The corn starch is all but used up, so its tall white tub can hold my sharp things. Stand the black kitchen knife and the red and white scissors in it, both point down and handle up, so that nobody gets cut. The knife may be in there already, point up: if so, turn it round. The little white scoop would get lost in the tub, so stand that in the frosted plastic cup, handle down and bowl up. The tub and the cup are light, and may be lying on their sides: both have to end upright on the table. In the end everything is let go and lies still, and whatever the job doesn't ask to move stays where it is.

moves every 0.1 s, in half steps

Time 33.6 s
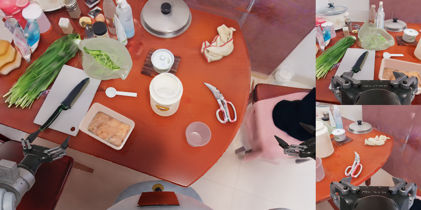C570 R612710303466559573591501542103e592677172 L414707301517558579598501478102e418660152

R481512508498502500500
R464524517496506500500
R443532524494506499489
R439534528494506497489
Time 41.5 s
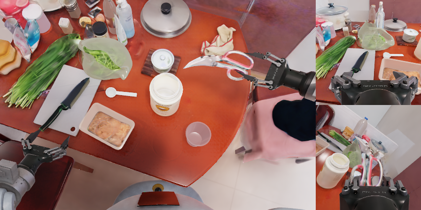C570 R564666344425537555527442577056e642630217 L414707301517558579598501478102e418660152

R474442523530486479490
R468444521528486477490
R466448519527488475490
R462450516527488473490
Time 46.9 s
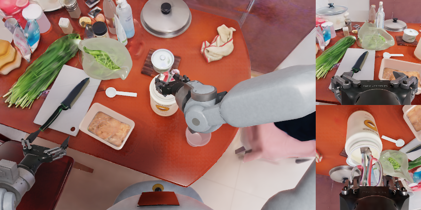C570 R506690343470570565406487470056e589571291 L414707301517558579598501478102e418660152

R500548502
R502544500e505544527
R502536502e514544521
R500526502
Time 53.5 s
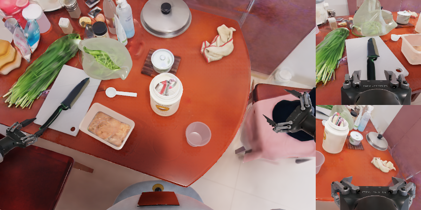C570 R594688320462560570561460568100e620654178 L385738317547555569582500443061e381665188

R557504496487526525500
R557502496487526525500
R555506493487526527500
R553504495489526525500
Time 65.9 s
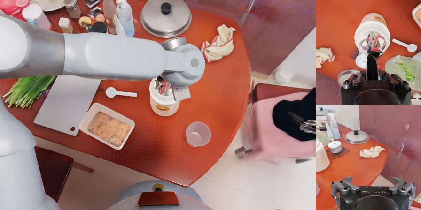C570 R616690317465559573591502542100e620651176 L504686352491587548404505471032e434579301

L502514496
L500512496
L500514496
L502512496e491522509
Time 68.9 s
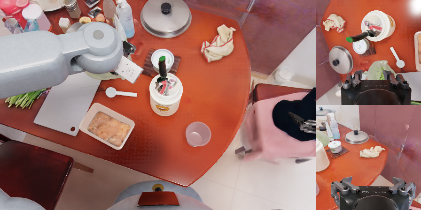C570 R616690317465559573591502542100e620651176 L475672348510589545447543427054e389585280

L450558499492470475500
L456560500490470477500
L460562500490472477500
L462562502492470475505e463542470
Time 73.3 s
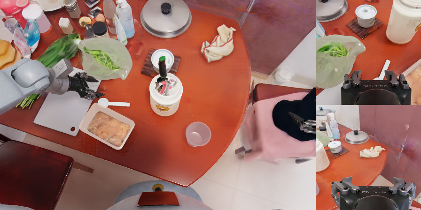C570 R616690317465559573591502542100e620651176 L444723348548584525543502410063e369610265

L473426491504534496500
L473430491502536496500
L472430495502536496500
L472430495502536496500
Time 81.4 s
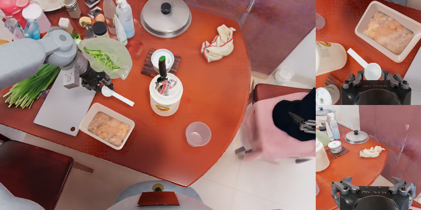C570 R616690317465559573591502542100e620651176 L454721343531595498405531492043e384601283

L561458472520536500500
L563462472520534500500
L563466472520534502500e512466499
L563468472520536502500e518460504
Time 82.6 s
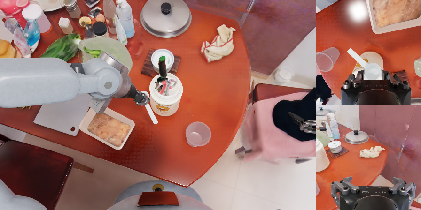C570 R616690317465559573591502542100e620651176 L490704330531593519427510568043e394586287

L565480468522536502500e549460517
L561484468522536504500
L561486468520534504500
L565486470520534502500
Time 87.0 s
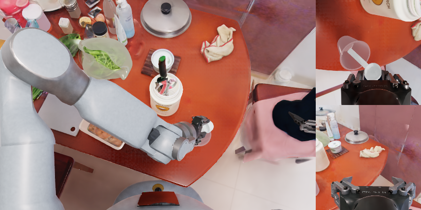C570 R616690317465559573591502542100e620651176 L545716307553578534522449583043e439601309

L498542502
L498534502e491544507
L500524502e487540505
L500520500
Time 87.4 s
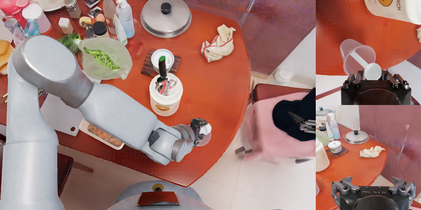C570 R616690317465559573591502542100e620651176 L545723307553578534522449583043e439608311

L502514502
L500514500
L500514500
L500514500
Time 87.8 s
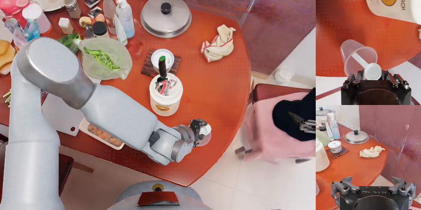C570 R616690317465559573591502542100e620651176 L545725307553578534522449583043e440610311

L500514500
L500512500
L500508500500500500522e496512502
L500504500500500500522e494508499
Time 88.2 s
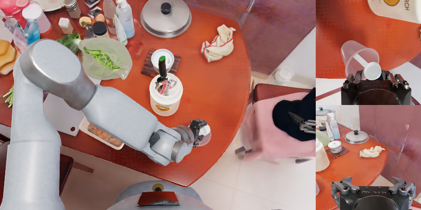C570 R616690317465559573591502542100e620651176 L545727307553578534522449583054e440612311

L500500500500500500517
hold
hold
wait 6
L491482493
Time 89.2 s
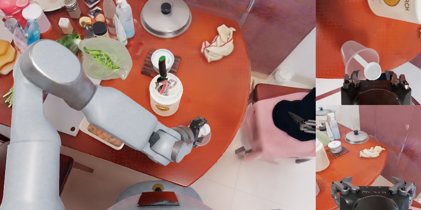C570 R616690317465559573591502542100e620651176 L545727307553578534523449583064e439612311

L481464488
L472442479
L465430472
L469412473498500498526
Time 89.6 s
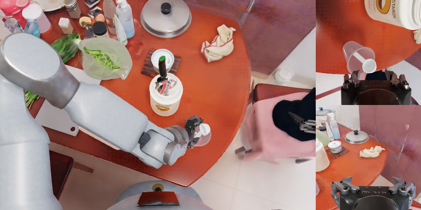C570 R616690317465559573591502542100e620651176 L539715304553578534522449583068e432602309

L475402473498500498526
L482400478500502498530e473400465
L484408478500502500516e482392458
L489446489500502500509
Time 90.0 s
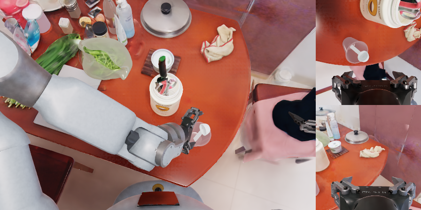C570 R616690317465559573591502542100e620651176 L535696301553578534522449583101e426586303

L497484494
L498502496
hold
hold
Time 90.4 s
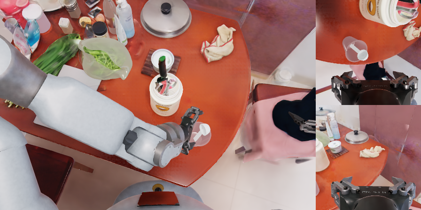C570 R616690317465559573591502542100e620651176 L535695301553578534522449583101e425584302

hold
hold
hold
hold
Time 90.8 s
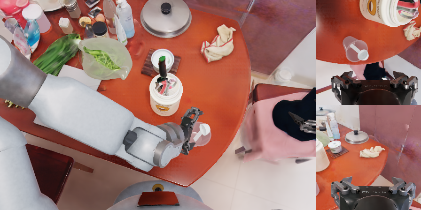C570 R616690317465559573591502542100e620651176 L535695300553578533522449583101e425584302

hold
hold
hold
hold
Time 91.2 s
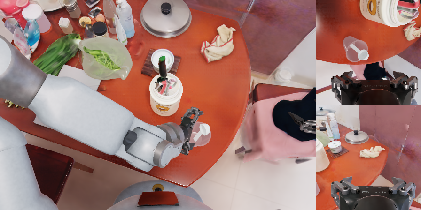C570 R616690317465559573591502542100e620651176 L535695300553578533522449583101e425584302

hold
hold
hold
hold
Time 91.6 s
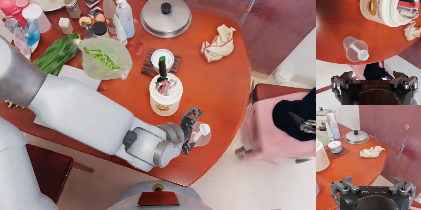C570 R616690317465559573591502542100e620651176 L535695300553578533522449583101e425584302

done
